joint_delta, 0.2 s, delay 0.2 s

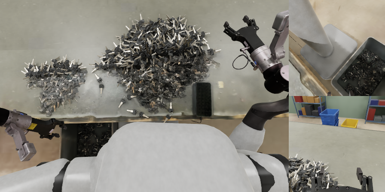R joints -7 16 31 -124 11 47 40, 467 -323 237, 93 28 -26, 28 -96 -2, 71. L joints -30 115 76 -111 9 -58 -39, 95 395 61, -27 -45 -85, -69 70 -15, 42. Camera 124 26 788, 15 -1 -99, -4 -100 0

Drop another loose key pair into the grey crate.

L326504589414763536722501
